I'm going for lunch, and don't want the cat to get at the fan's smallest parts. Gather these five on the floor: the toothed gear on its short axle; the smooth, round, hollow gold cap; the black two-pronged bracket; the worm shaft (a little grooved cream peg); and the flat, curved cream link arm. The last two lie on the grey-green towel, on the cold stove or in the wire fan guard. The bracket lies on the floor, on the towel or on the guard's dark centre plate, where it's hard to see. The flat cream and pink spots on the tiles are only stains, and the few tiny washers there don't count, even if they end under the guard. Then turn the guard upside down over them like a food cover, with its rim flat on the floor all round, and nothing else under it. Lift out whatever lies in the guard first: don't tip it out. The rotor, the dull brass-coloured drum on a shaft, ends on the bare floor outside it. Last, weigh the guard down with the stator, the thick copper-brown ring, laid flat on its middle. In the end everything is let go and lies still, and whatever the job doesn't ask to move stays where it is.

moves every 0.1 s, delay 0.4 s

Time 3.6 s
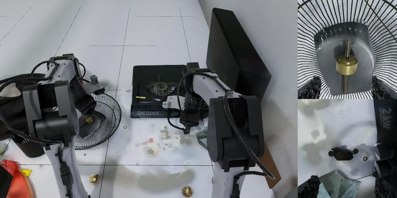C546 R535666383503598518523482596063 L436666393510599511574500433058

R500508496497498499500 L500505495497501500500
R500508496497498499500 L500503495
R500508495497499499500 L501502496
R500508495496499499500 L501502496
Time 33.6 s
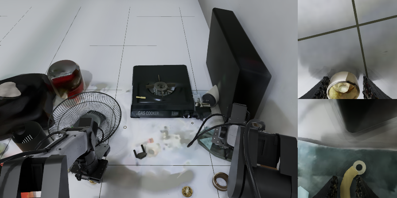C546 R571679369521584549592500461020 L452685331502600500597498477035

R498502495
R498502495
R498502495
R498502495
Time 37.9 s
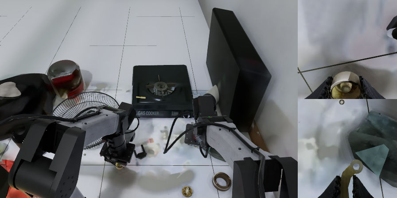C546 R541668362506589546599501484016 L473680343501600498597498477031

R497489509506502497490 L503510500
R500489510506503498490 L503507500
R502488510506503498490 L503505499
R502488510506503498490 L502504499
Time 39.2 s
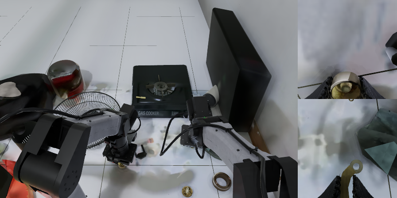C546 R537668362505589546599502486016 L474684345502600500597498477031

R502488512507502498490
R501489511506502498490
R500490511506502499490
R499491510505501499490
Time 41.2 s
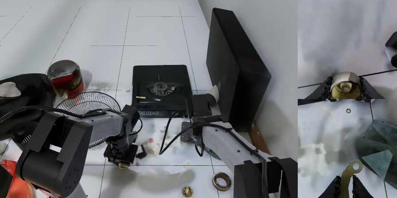C546 R538665364508586550599500484016 L475684345501600499597499477031

L500466501
L500458501503508500500
L498455497503515501500
L498461495502516502500
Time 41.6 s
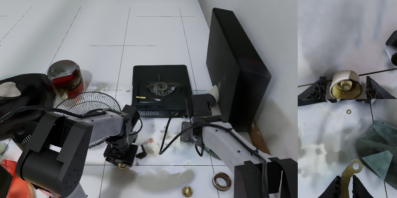C546 R538665364508586551599500484016 L475684345500600498597499477046

L498458496502519503500
L497456495502522503500
L497461496502520503500
L498461505503521502500
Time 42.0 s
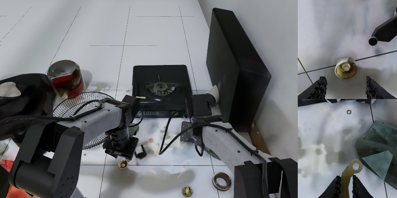C546 R538665364508586551599500484016 L475673346500600501596500471046

L499462512503523503500
L500470513502520503500
L502482521502521503500
L502493527500522504500
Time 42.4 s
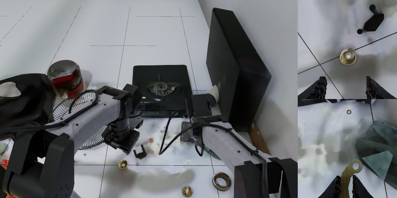C546 R538665364508586551599500484016 L476661347499600504589503455046

L503496527501519504500
L504496534503521503500
L505495538504522502500
L504495536505519502500
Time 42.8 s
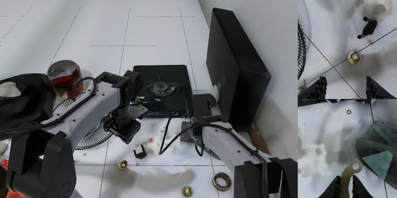C546 R538665364508586551599500484015 L477653353498600508579506439046

R488504499499496500490 L504496540505520502500
R476507498499491500490 L504496543506522502500
R475508498499491500490 L504495541506519501500
R471512497499489500490 L504497541506519501500
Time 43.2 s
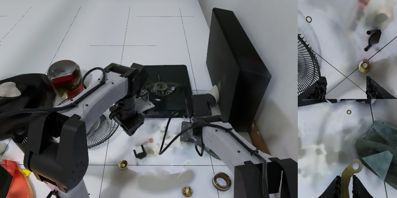C546 R538665364508586551599500484015 L480653362496600508566509425046

R467517496498487500490 L504496542506520501500
R467520494497487500490 L504496542506519500500
R465525493496486499490 L504497544506520501500
R463527492495485499490 L504497545506521501500
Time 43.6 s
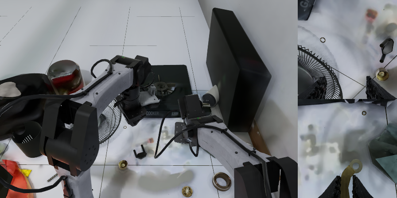C546 R531664365504585553600500492015 L482653372495599511550511414046

R464526492496485499490 L505497542506519501500
R467533493496484499490 L505497542506520501500
R470539493496483499490 L504498543505521501500
R475540493496484499490 L503497539505519501500
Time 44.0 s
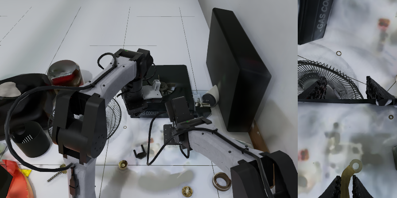C546 R520666365497584554600501505015 L484653383496599514534515407046

R483538494496488499490 L502500534505518501500
R489531496497492500490 L501501527505517501500
R493529497497495501490 L502500526506516500500
R494527494497495501490 L502499525507513499500
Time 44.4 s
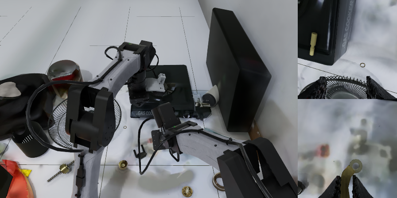C546 R510672364491584553598499518015 L487652396498598521516521404046

R496523493496495500490 L501501524505510499500
R496518493496496500490 L502503523504508498500
R496515493496496500490 L502504522502506498500
R497515492495496500490 L502506517500505498500
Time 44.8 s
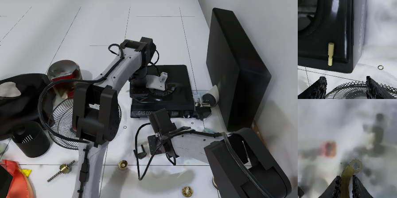C546 R507679364489584553597499523015 L488653403499597523501523403046

R498516491495496499490 L501505515500504498500
R499517491495496499490 L500506511498504498500
R499516491495496499490 L499506508497503498500
R499517490494496499490 L499505506498503498500
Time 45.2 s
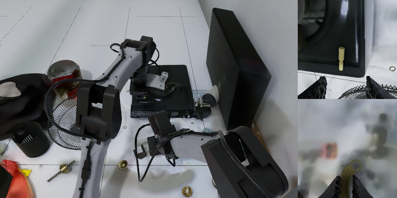C546 R506680365488583554597499523015 L489654408499597526494526404046

R499517490494496499490 L499504502498502498500
R499517490494496499490 L499502500498502498500
R499517490494496499490 L499502501499502497500
R499517490494496499490 L499502502499502497500
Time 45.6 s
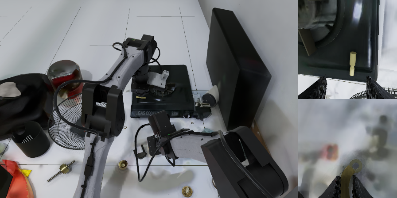C546 R506680365488583554597499523015 L490655412499597526492526404046

R499517490494496499490 L499502503499501497500
R500515491495497499490 L499502503499501497500
R500510493497498499490 L499502503499501497500
R500504497 L499502503499501497500
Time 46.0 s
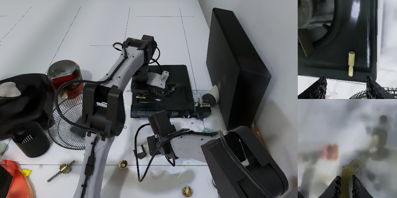C546 R506680365487583554597499523015 L489656411499597525491525404046

R500502498 L499502503499501497500
R500502498 L500502503499501497500
R500502498 L500502503499501497500
R500502498 L499503503499501497500
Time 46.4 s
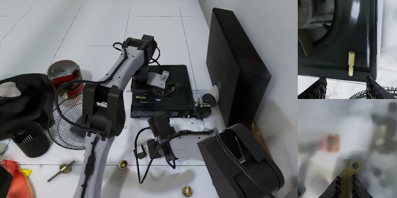C546 R506683363487585550597500526015 L489656411499597525491525404046

R500502498 L499503502499501497500
R500502498 L499503502499501497500
R500502498 L499503502499501497500
R500502498 L499503502499501497500
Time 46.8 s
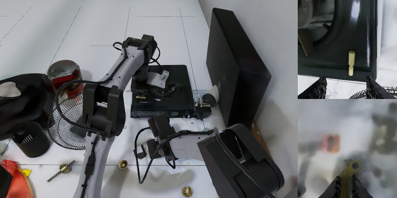C546 R506683363487585550597500526015 L489655411499597525491525403046

R500502498 L499503502499501497500
R500502498 L499503502499501497500
R500502498 L500503502500501497500
R501502498 L501503502
R501502498 L502503501
R501502498 L502503500
R501502498 L502503500
R501502498 L502503501
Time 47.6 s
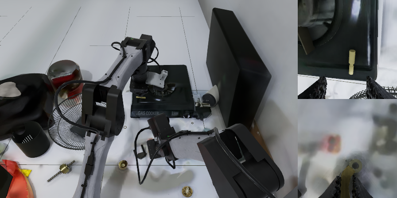C546 R506683363487585551597500526015 L489655411500597524491524403046

R501502498 L502506501498501499483
R501502498 L503509501497501499484
R501502498 L503509502498501499491
R501502498 L502508501497500500500
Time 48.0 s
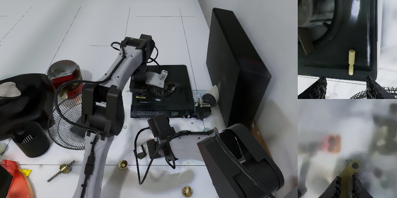C546 R506683363487585551597500526015 L489656411501597524491524403046

R501502498 L501506500497500500500
R501502498 L502506500497500500500
R501502498 L501508498496500500500
R501502499 L501508498496500499500
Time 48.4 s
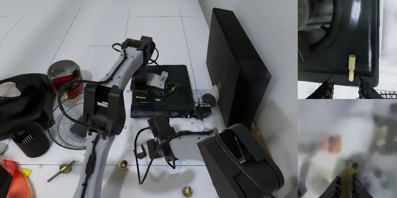C546 R506683363487585551596500526015 L489658412501598522491522403030

R501501499 L501506498497500499500
R501501499 L501506497
R501502499 L500507498
R501502499 L500507498
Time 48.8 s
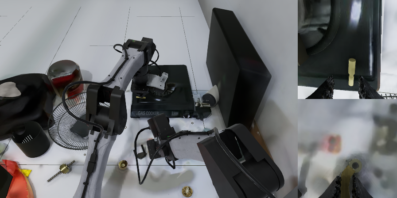C546 R506683363487585551596500526015 L489660412500598520491520402030

R501501499 L501510498
R501501499 L501508500
R501502499 L502505502
R501501499 L500500500500500500500
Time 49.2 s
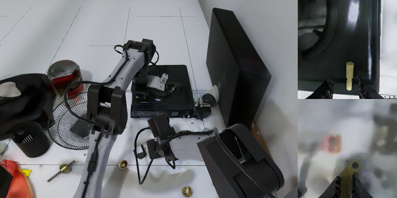C546 R506683363486585551596500526015 L489663412500598517491517402030

R501501499
R501501499 L500499500
R501501499
R501502499
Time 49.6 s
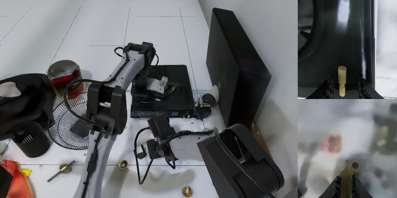C546 R506683363486585551596500526015 L489665411500599516491516402030

R501501499 L500499500500500500470
R501501499 L500499500500500500470
R501501499 L500499500500500500490
R501501499 L500499500500500500494
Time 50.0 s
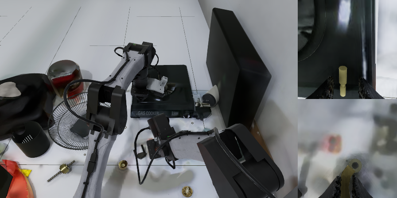C546 R506683363486585551596500526015 L489665411500599516491516402030

R501501499 L500499500500500500494
R501501499 L500500500500500500494
R501501499
R501501499
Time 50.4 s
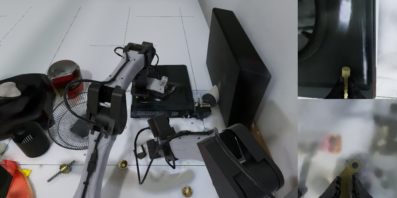C546 R506683363486585551596500526015 L489664411500599516491516402006

R501501499
R501501499
hold
R501501499
hold
R501501499499500500526 L501486504504499499494
R501501500499500500526 L502472509508499498494
R500499501500500500519 L503469509509499497494
R499481500 L502461501511492495494
R498463500498499501500 L500456491511485493494
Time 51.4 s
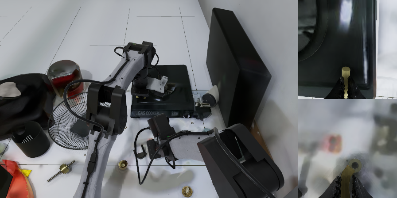C546 R506684363487586550596500526018 L489664411500599516491516402006

R503452493494499500500 L498457482510482493494
R507443489493500499500 L499458481510482493494
R509442485493500499500 L500469480508483494494
R516457476492500498500 L500482479503484496494
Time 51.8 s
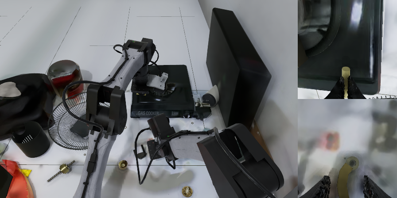C546 R507684362488587548597499526039 L489661411501598519493519402006

R523471468490500498500 L500489479499484497494
R526480464490500498500 L501490478498485498494
R519482475494500499500 L501488480499488499494
R517484475495500500500 L500487474496489500494
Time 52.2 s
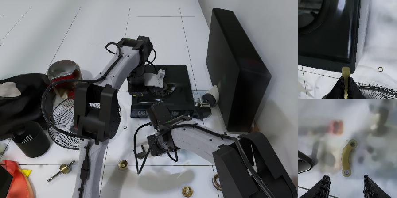C546 R508672356491593536596499527039 L487654403501598520510520402006

R519486472494500499500 L499486471495488500494
R523487467493500499500 L498487466494487500494
R519489473495500499500 L498487469495489500494
R519491471494500499500 L498487466497488500494
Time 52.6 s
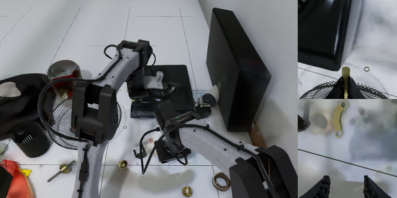C546 R515670345495597522596499527039 L486655398500599515522515404006

R520492469493500499500 L498488463499486499494
R523493464491500499500 L498490457499484498494
R518493472494500499500 L500488469502487498494
R514500477496499500500 L502496474504485497494
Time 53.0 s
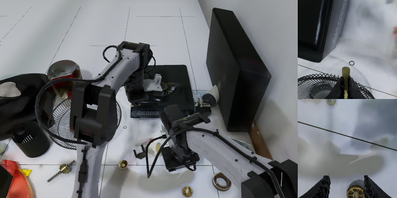C546 R520668335498599512596499527039 L485656392498600507533508406006

R512508482498499500500 L503508474504482497494
R510509486499500501500 L503512475503483497494
R506503495 L506517487505481496494
R501497503505500503500 L507523498506480495494
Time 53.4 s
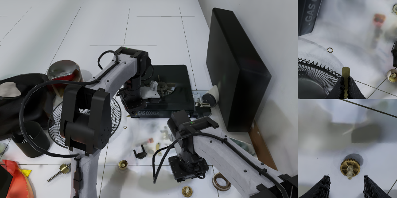C546 R526668325501600501596499527039 L482656380496600501544503410006

R499494506506500503500 L507524502506481495494
R499494506506500503500 L508526505506481496494
R499494506506500503500 L508525508506482496494
R499494506506500503500 L507527507504484496494
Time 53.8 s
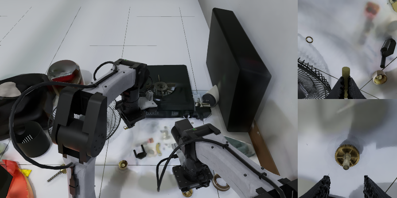C546 R529672319503600494596499527039 L480663371495600496558500419006

R499494506506500502500 L506526506503486497494
R499494506506500502500 L506525504502490497494
R499495506505501502500 L504521504503493498494
R499495506505501502500 L503517503503495498494
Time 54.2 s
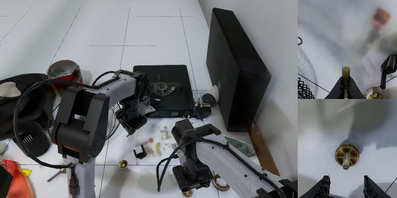C546 R529672319503600494596499528039 L481672370497600497571500429006

R499494506506501502500 L503514503503496498494
R499494506506501502500 L503513503502497498494
R499495506505500502500 L502513502502498499494
R499495506505500502500 L502514501
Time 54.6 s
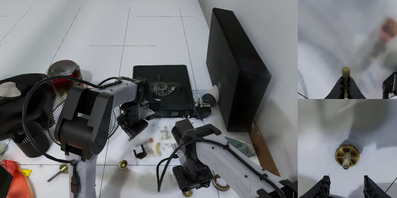C546 R529672319502600494596499528039 L482678370499600496576499435006

R499495506506500502500 L501513500
R499494506506501502500 L501510500
R499494506506501502500 L501507501
R499494506506501502500 L501505500
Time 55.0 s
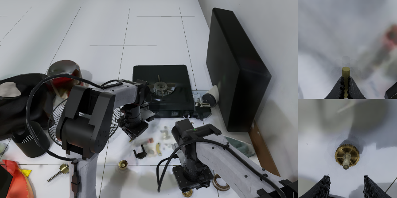C546 R529672319502600494596499528039 L483681371499600497577499436006

R499494506506500502500 L501504500
R499494506505500502500 L501504499
R499495506505500502500 L501504499
R499497505504501502500 L501504499
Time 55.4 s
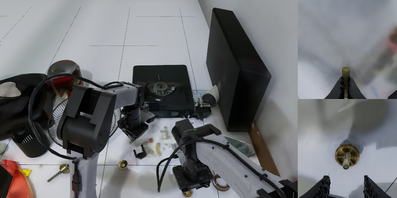C546 R529672319502600494596499528039 L483683371499600497577499436006

R499497505504501502500 L501504499
R499497505504500502500 L501504499
R499497505504500502500 L501504499
R499497505504501502500 L501503499
